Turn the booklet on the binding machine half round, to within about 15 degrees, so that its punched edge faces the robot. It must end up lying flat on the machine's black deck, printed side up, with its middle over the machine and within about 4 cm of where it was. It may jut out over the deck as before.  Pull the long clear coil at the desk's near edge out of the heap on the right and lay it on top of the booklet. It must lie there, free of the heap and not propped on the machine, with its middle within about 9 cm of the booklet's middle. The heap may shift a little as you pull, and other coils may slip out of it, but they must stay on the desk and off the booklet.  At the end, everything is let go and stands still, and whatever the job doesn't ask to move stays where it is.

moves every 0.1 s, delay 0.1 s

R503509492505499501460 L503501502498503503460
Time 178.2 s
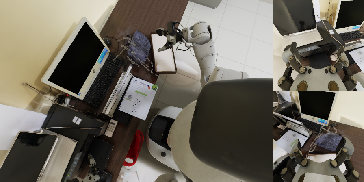C576 R532669369404528498497498600121e620690308 L433666204427529562564495577121e545691168

R505518484509498502460 L507501504496506506460
R507524478510499503460e543487469 L509503504495507508460
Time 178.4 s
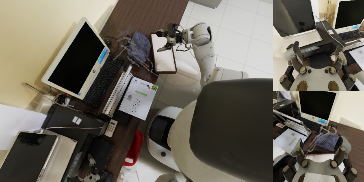C576 R533672368404528498496492600099e621690305 L434665205428527564566499575100e546691167

R508526476512499503460e572468475 L510504503495507509460
R511531471513496500460e576458480 L509505502495506507460e512496480
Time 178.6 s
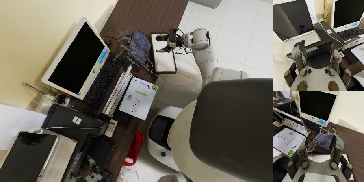C576 R533674366403524501498486599070e625689300 L436666206430525567570506571071e548691166

R512535464515494500462e559463474 L509505503495507507467e511494474
R514537461517494501478e540473465 L511506505493508508483
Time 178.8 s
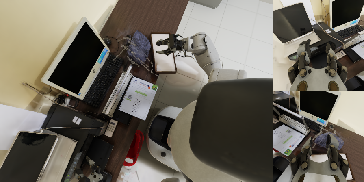C576 R534678362403523502497477597040e636684296 L438666206432523570573513567042e550690163

R513533464514495501491e524482464 L510506504494507507494
R513531465513496502500e517484464 L510504505495507508500e508492477
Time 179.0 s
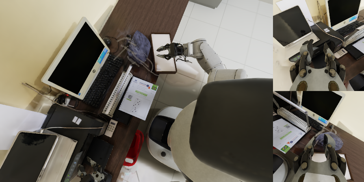C576 R536684357402522502494466594026e643679291 L440667207435522572576520562032e551689159

R512528469512497503500 L510504505495508509500e508490471
R510522476510498502500 L510507504494508507500
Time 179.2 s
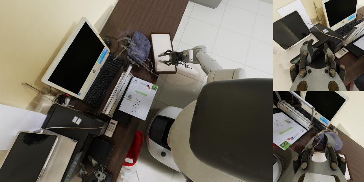C576 R539689350402520501492455589025e646676284 L442666208437519575577527558032e553688155

R510523476510498502500e522475491 L510506504494507507500
R511525474512498502500e521474493 L510504505494508509500e504490478
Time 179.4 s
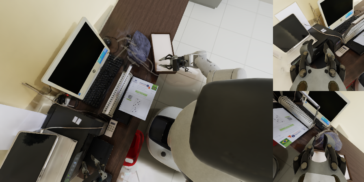C576 R540693346401517502493448585025e649673281 L444668209440519578579534552032e554687152

R510525475509497500500 L508503504496507507500e504487471
R510522477510498501500 L510507504494508507500
